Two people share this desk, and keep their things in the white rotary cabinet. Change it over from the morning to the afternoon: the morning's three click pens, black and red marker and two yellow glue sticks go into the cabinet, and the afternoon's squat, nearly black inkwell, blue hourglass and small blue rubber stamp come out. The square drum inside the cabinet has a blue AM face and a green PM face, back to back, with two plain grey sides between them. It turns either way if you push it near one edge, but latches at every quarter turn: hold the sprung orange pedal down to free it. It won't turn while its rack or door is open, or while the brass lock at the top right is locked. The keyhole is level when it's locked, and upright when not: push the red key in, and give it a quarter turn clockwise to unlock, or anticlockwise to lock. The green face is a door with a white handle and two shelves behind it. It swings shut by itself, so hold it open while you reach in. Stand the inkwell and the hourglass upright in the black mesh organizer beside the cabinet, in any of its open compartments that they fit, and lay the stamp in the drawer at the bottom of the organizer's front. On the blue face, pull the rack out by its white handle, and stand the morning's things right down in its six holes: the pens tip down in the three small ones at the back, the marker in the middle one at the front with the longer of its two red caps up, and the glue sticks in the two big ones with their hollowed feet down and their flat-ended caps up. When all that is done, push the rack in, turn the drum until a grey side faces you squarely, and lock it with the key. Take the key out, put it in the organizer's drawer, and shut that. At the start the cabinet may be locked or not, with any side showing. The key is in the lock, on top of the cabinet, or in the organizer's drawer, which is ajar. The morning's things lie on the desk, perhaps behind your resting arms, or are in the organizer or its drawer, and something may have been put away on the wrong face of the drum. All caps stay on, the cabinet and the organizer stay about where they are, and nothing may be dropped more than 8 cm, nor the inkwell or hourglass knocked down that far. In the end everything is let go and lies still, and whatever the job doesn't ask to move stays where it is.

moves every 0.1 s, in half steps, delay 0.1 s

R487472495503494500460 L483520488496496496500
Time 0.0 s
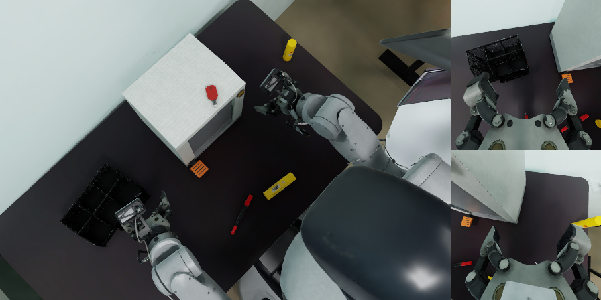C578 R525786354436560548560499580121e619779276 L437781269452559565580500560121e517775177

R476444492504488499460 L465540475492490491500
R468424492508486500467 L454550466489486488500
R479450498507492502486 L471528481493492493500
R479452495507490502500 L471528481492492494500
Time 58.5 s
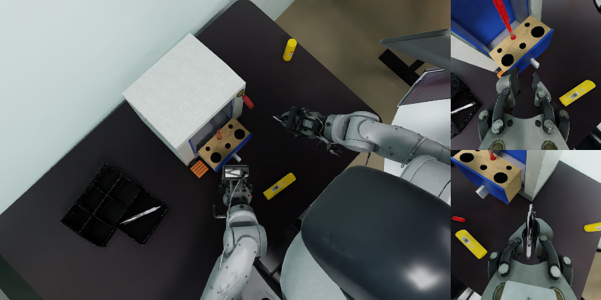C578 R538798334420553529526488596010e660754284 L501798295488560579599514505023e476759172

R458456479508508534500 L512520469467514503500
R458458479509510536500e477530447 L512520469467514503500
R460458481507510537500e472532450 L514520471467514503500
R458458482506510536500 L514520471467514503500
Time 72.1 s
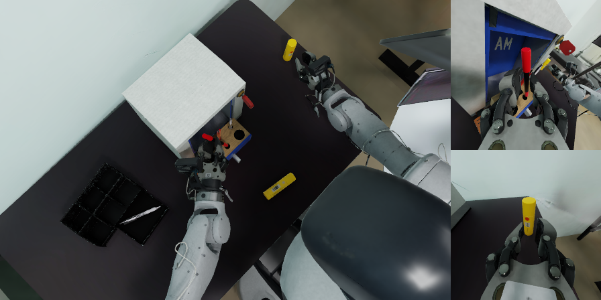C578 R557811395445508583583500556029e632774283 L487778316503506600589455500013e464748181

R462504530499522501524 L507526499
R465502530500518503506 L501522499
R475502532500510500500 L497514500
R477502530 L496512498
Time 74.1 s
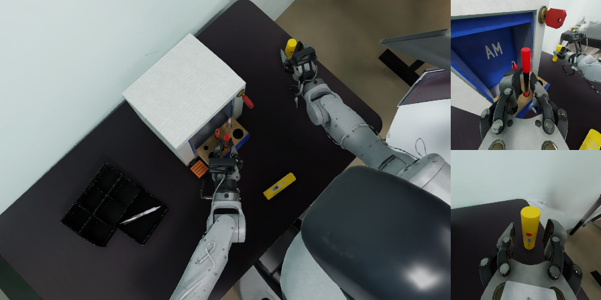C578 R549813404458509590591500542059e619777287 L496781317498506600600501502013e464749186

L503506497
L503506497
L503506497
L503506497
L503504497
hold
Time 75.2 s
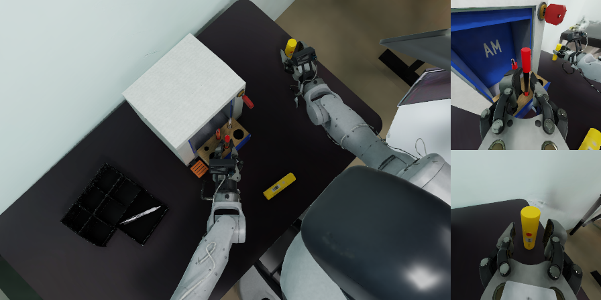C578 R549813404458509590591500542059e619777287 L496783316498506600600500502013e465750186

L501512501
L501510501
L501510501
L501512501
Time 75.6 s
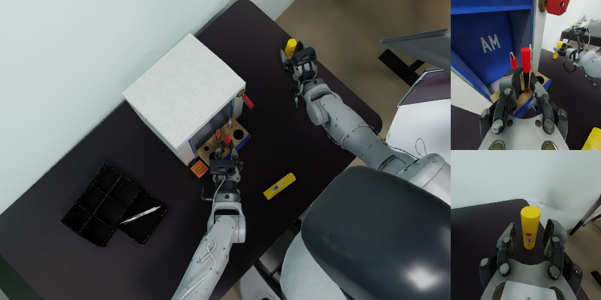C578 R549813404458509590591500542059e619777287 L496787316498506600600500502013e466751186

L501514501
L500514500
L500506500
hold
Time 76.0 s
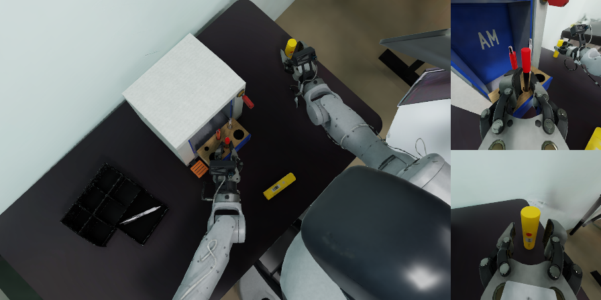C578 R549813404458509590591500542059e619777287 L496789316498506600600500502013e467752187

hold
hold
R500500500500500500495 L501500501500502500514
R500500500500500500495 L501500501500502500514
R500500500500500500490 L499498501500500500510
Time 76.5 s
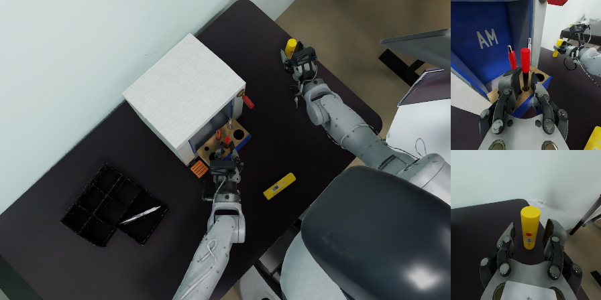C578 R549813404458509590591500542056e619777287 L497790316499506600600500501020e467752187

R500500500500500500490 L499496501
R500500500500500500490 L499496501
R500500500500500500490 L496498501
R500500500500500500490 L496498501
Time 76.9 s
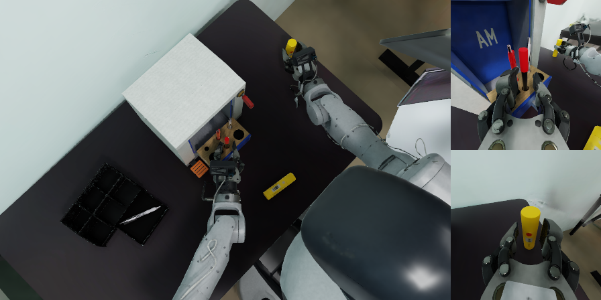C578 R549813404458509590591500542043e619777287 L497790316499507600600500501026e467752187

R500500500500500500490 L499496501
R500500500500500500490 L499496501
R500500500500500500490 L496498501
R500500500500500500490 L496498501
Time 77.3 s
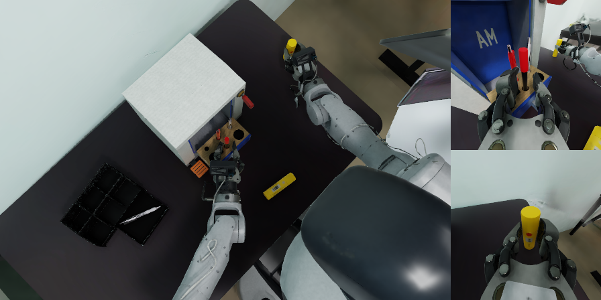C578 R549813404458509590591500543031e619777287 L497790316499507600600500501026e467752187

R500500500500500500495 L499496501
R500500500500500500495 L499496501
R502476496501500501495 L496490473
R503452489501500501505 L496482443
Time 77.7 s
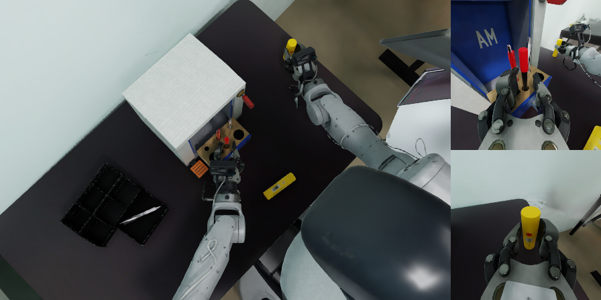C578 R549812404457509590590500543031e620777287 L497789315499506600600500501026e467752186

R503456492 L497488448
R495466472506494503500 L494494464500498492500
R487470449508488503500 L487496471500498483500
R486472447508486503500 L481498474499496484500
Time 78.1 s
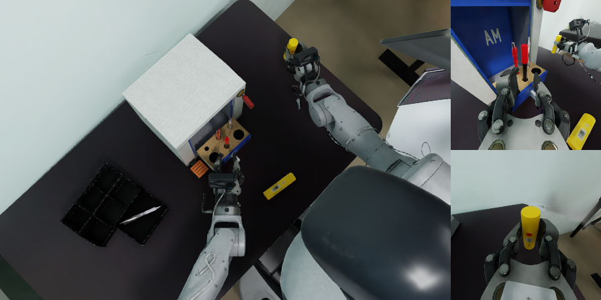C578 R548804399455506589589500545031e624777284 L497788306500506600600496501026e465749179

R482476443508484503500 L478500482499496482500
R480476439508484503500 L479502487499498476500
R476478431508482503500 L472504488499496476500
R487488457506490503500 L479502492499496487500
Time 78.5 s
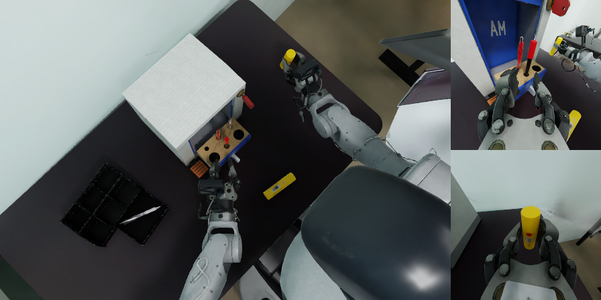C578 R545800389446500584584499554031e629776279 L494788303500507600598482502026e465748174

R487488457507490502500 L480504494499496487500
R483480444508484503500 L478506491499496479500
R476478431508480503500 L472508488498494474500
R488486459506490500500 L479504492498496486500
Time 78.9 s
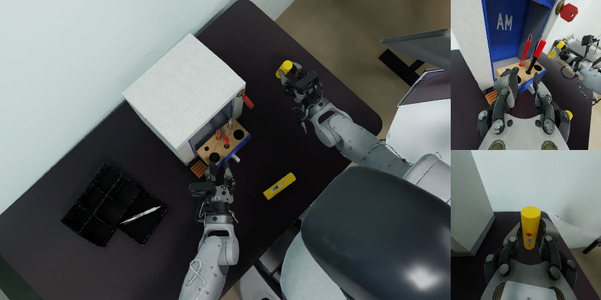C578 R541796377437494577577497563031e634774275 L491790301499509600594467504026e465748171

R487486457506490503500 L479502492499496487500
R482478446508486503500 L475504491498496480500e508502482
R476478431510482505500 L471508489498496477500
R487486457506488503500 L479506492498496486500
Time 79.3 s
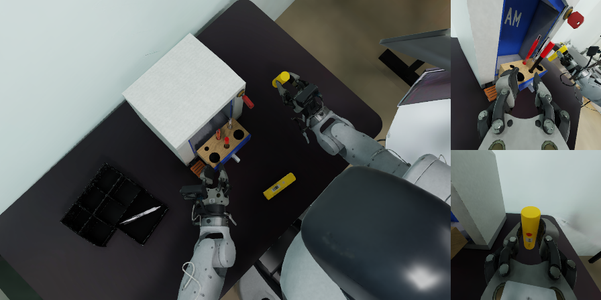C578 R537792367430489571571495570031e638772273 L488791299499510599589454506026e466748169

R487488457504488502500 L478506491498496486500
R482480446510486502500 L476506489496494479500
R476476431511482503500 L471508486495494477500
R487486457506488503500 L482504492496496487500
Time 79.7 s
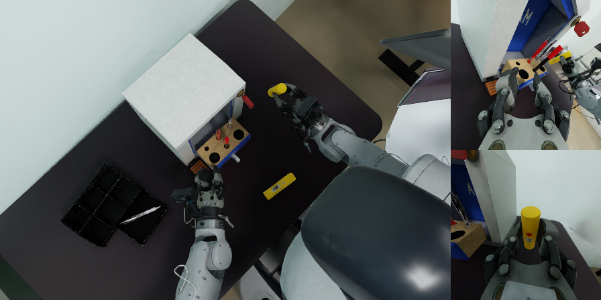C578 R534789358425484564565492575031e641771271 L484792297497512599582444509026e467747167

R487486460506490503500 L479502492497496489500
R482480446508486503500 L476504489496496479500
R476476431510482505500 L471508486495494477500
R487484457506488503500 L479504492496496487500
